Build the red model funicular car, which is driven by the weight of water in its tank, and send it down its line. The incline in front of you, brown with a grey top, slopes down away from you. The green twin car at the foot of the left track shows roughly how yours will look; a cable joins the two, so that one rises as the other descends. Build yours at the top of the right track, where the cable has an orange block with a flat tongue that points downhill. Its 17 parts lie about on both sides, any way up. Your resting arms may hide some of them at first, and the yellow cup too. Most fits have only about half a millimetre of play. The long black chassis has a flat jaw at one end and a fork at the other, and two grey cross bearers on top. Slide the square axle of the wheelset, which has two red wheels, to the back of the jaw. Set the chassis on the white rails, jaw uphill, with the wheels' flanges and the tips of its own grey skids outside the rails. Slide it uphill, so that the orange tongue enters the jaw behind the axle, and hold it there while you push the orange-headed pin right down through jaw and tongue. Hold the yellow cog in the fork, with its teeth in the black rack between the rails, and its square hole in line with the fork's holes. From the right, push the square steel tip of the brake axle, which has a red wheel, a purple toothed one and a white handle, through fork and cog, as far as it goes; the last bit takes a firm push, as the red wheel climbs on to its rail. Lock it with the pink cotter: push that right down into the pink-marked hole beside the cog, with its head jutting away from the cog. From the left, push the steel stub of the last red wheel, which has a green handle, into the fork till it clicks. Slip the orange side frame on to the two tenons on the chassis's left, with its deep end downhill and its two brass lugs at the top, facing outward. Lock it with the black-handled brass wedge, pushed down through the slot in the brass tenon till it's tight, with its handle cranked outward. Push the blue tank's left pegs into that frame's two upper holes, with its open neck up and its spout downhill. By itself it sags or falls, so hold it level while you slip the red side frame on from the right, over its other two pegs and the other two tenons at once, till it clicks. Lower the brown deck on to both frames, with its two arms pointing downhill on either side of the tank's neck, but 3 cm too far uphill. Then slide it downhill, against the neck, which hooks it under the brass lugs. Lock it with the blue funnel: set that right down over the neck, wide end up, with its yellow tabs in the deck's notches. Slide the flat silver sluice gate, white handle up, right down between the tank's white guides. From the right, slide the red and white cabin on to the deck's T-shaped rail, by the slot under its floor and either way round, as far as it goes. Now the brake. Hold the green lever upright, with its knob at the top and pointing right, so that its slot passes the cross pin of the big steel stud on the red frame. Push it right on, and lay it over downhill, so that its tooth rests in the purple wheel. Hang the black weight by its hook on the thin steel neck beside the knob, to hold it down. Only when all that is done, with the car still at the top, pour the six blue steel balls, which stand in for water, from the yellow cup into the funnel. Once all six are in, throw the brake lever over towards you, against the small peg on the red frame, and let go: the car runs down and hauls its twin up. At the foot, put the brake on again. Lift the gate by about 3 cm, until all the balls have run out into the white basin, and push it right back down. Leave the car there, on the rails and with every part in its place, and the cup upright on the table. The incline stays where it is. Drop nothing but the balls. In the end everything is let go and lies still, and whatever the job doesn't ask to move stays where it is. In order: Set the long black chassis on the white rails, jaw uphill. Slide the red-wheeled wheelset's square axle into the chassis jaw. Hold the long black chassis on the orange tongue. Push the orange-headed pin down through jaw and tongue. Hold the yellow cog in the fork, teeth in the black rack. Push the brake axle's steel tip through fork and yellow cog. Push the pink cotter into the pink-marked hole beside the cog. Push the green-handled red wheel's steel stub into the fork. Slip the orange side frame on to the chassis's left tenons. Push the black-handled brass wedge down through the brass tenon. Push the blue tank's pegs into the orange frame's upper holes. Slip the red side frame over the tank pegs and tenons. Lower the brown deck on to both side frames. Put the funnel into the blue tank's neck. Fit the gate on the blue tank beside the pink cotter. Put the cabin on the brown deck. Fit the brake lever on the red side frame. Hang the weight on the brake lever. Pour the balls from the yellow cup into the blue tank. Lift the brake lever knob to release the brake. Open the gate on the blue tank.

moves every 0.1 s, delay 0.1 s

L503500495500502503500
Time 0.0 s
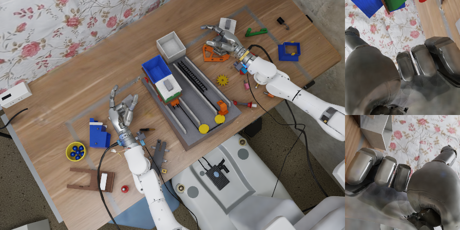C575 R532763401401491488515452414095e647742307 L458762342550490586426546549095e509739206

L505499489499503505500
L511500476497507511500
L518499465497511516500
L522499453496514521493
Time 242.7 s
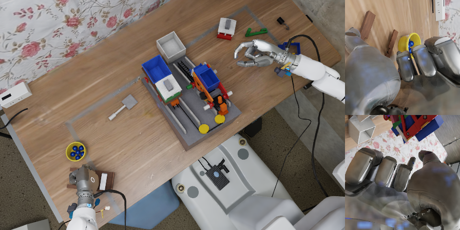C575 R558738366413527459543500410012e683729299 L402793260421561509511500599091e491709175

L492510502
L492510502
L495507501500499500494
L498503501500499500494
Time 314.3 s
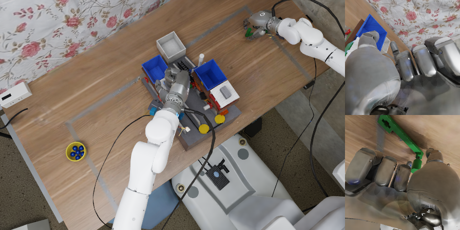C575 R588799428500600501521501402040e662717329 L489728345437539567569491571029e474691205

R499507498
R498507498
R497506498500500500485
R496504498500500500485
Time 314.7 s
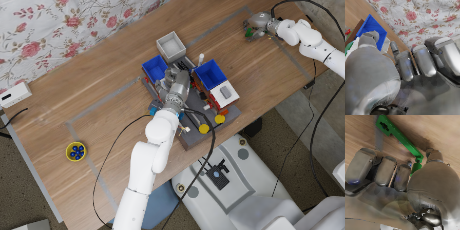C575 R589801428500600501521501402035e661717329 L489728345437539567569491571029e474691205

R496502499500500500483
R496501499499500500489
R497501499499500500484
R498501498500500501490
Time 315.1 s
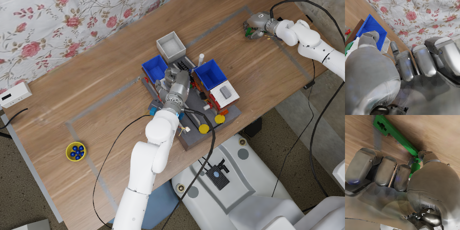C575 R588801428500600501521501402012e660718329 L489728345437539567569491571029e474691205

R498502497500500501492
R498503497499500500492
R499502499499500500492
R499493499
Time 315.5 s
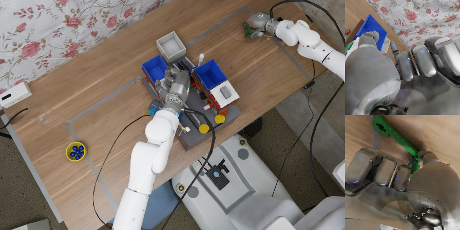C575 R587801428500600501521501402011e661717329 L489728345437539567569491571029e474691205

R500485498
R500472501
R501465502
R499476502
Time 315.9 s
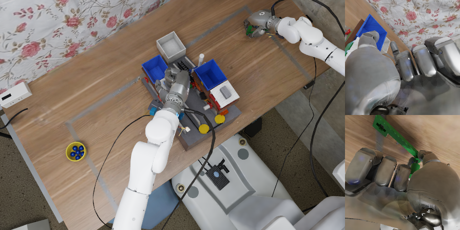C575 R587794427500600500521500402011e663716329 L489728345437539567569491571029e474691205

R499490501
hold
hold
hold
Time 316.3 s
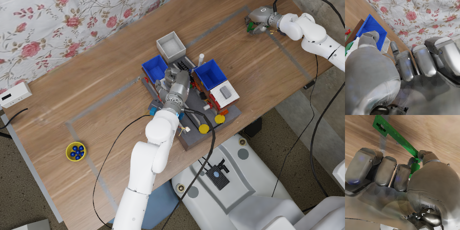C575 R587790428500600501521501402011e665714330 L489728345437539567569491571029e474691205

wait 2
R500501497499499501492
R499501494498497503492
R497502486495493507492
R497503481492491510492
R497498471489489515492
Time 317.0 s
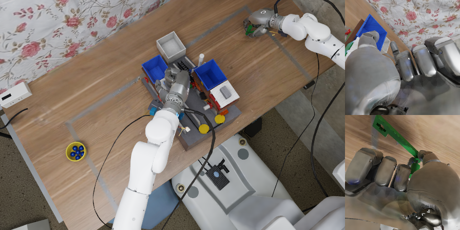C575 R584791421490599492530496405011e666713329 L489728345437539567569491571029e474691205

R495493463487487519492
R494484457486488522492
R490478453485490524492
R485473451485493524492
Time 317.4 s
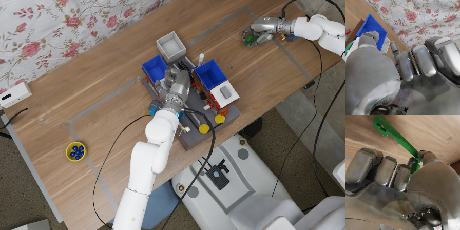C575 R581785406467590472547490412011e668714328 L489728345437539567569491571029e474691205

R482471450485495524492
R478469451486496524492
R474468450487497524492
R471467451487500524492
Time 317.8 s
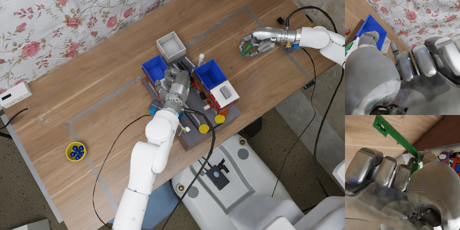C575 R571769385439563451557492418011e670720321 L489728345437539567569491571029e474691205

R469465452486502524492e509525470
R469468455486503524492e504528468
R470467461486505524492
R475472470488505521492
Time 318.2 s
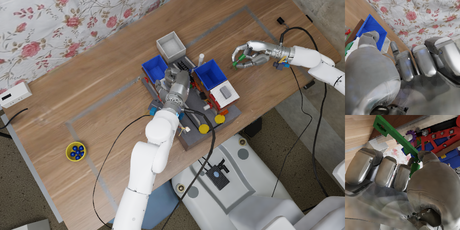C575 R558755369420528446555496416011e672729311 L489728345437539567569491571029e474691205

R478478474489505518492
R485484483491505513492
R488489486493504511492
R493493493496503507492
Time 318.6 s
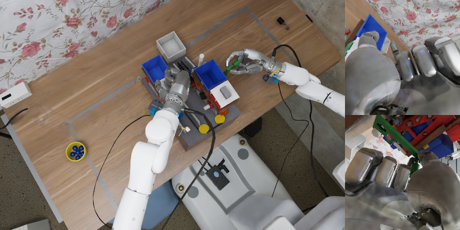C575 R552748362414507449551496414011e671735304 L489728345437539567569491571029e474691205

R495496495497502505492
R498497498
R499499498
hold
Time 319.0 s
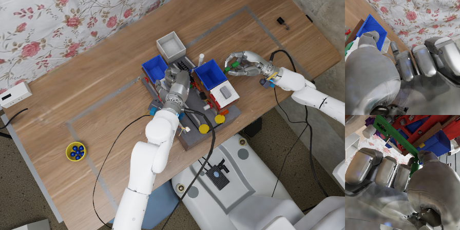C575 R551746360413500451549496413011e669738301 L489728345437539567569491571029e474691205

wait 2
R497500499
R495500497
R493500496
R493499496
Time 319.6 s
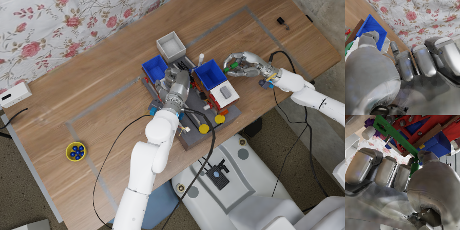C575 R550747359413500452548496413011e669738300 L489728345437539567569491571029e474691205

R493499496
R492498496
R492499496
R492499495
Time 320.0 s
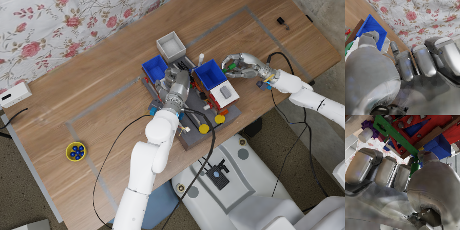C575 R547746358412500452548496412011e668739300 L489728345437539567569491571029e474691205

R495499497
R497499498
hold
hold
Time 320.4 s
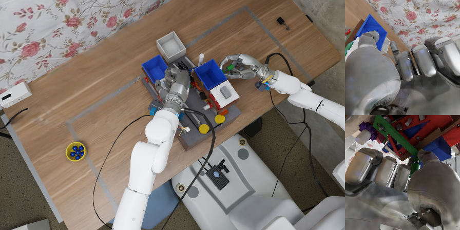C575 R546746357412500452548496413011e668739300 L489728345437539567569491571029e474691205

R496500498
R494500496
R495500496
R497500498
R498500499
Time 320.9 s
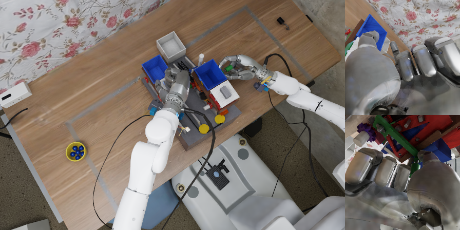C575 R545746356412500452548496413011e667739300 L489728345437539567569491571029e474691205

R499500499
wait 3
R496500505493500496492
R493500510487499493492
R494500510485499491492
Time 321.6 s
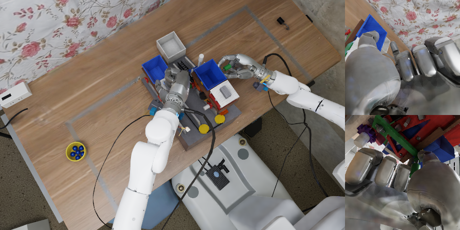C575 R543747359412499452548485414011e670737301 L489728345437539567569491571030e474691205

R494501510485499490492
R495501510485500490492
R495502510486500490492
R495504510486500490492
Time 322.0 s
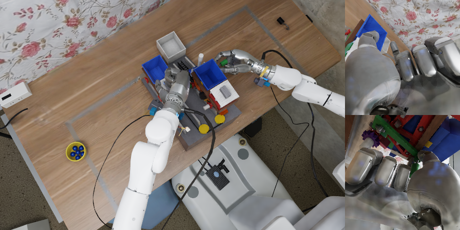C575 R540747363413500451545463419011e674733304 L489728345437539567569491571030e474691205

R495504510486499490492
R495505511486499490492
R494506511486500490492
R494507511485500490492e493494513
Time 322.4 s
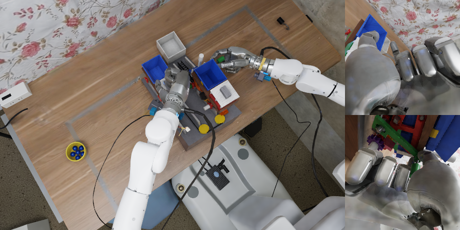C575 R538749367413501451539441430011e675728310 L489728345437539567569491571030e474691205

R495507510486500490492
R495508510486500490492
R495509510485500490492
R496510509485500490492
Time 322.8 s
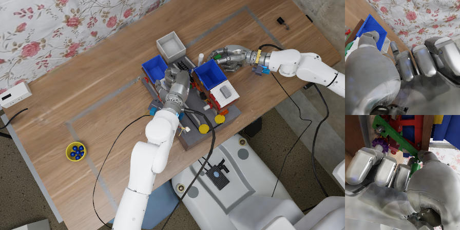C575 R535753371413502450528420447011e670725317 L489728345437539567569491571030e474691205

R496510509485500490492
R496511508485499490492
R496511508485499490492
R497512507485500490492
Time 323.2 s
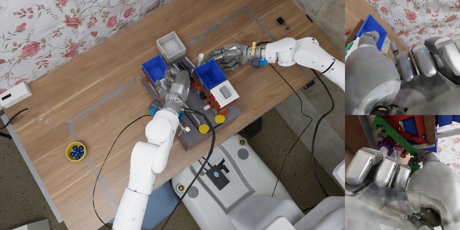C575 R534757373414503449518409463011e664723323 L489728345437539567569491571030e474691205

R497512506485500490492
R498512505486500491492
R498510505488500492492
R499509504490500494492
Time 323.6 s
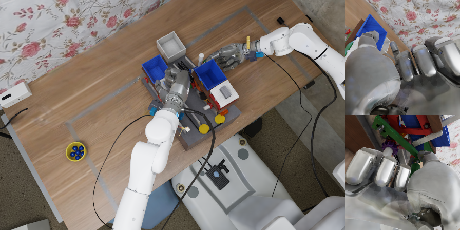C575 R533762375414504448506402483011e654720330 L489728345437539567569491571030e474691205

R499505503495500496492
R500505502495501496492
R500506502493501495492e491487511
R500507502492500495492e489483514
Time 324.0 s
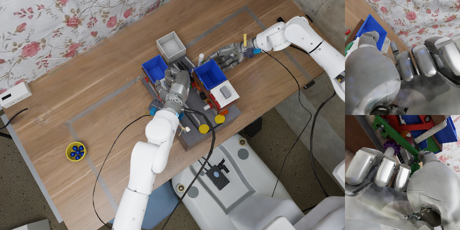C575 R532764376415504448500400492011e648718333 L489728345437539567569491571030e474691205

R501507502493499495492
R501504502496500497492
R501502502
hold
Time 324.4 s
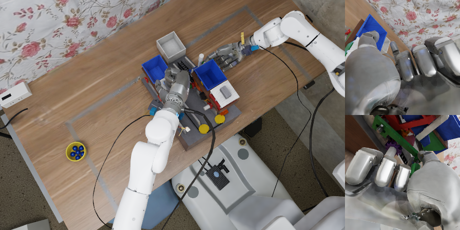C575 R532766376415504447495400500011e645714337 L489728345437539567569491571030e474691205

hold
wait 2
R501500501500500500514
hold
R500500500500500500511
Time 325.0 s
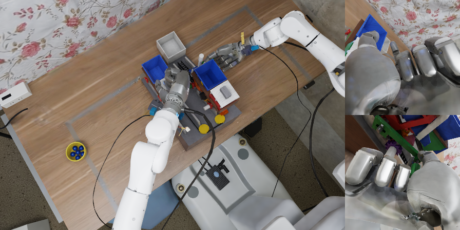C575 R532766376415504448495400500015e645714337 L489728345437539567569491571030e474691205

Re505492504
R506499501500500500508e511489504
R514501503501500499507
R522499503
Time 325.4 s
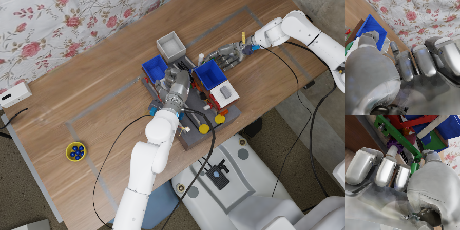C575 R534766377415505448494400500026e647711338 L489728345437539567569491571030e474691205

R529498503
R524497499
R512493493e519490499
R510483481e526487497
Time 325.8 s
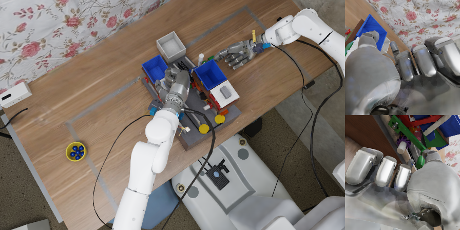C575 R543765377415505448495400500027e655709337 L489728345437539567569491571030e474691205

R518479476
R532499483505499492500
R544522494510499484500
R546536508511500481505
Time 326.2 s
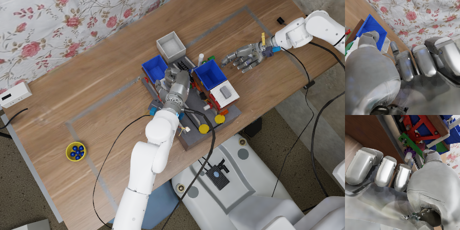C575 R552762372416514448487401495027e665704335 L489728345437539567569491571030e474691205

R540540516510499482505
R539541524510499482506
R539537528510500482500e495491506
R539532531511500483505e494491507
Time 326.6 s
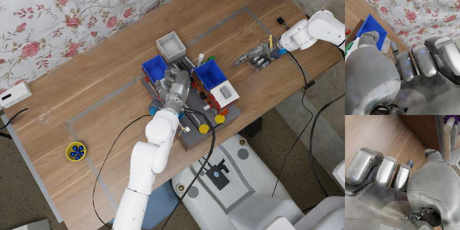C575 R570778380424544452461410479033e667701335 L489728345437539567569491571030e474691205

R542530534511499482500
R543525536511499482500
R540522537510499483500
R541517539511499483500
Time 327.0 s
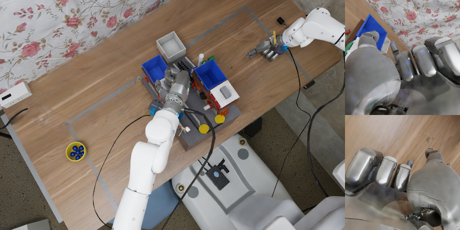C575 R590790398442573463438431462037e664699337 L489728345437539567569491571030e474691205

R541514539511499484500
R541509540511499484500
R541506540510498483500e487492508
R540501541510498483500e486491509
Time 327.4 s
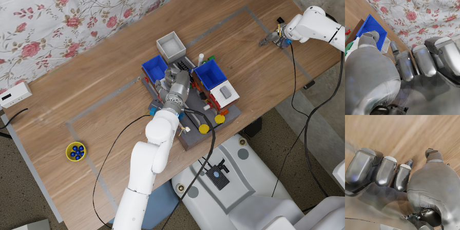C575 R606794413461588474426453452037e660699339 L489728345437539567569491571030e474691205

R540496543512498483500
R537492540511498484500
R534491537510498485500
R526492532508498488500
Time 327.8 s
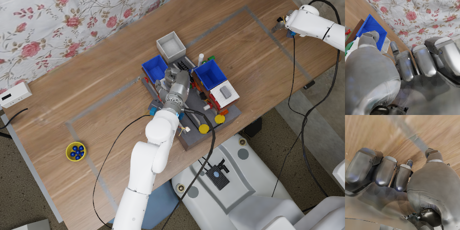C575 R622791431484598490419481444037e654697342 L489728345437539567569491571030e474691205

R520495528506499491500
R511500522504499493500
R507502518503499495500
R504503511502500497500
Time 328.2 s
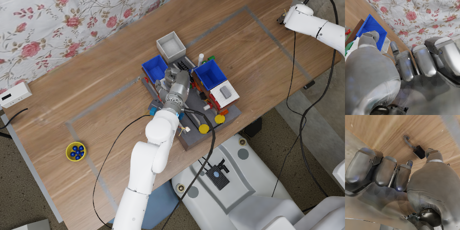C575 R629789442498600499419497441037e648697344 L489728345437539567569491571030e474691205

R504502507
R502502503
hold
R500502499
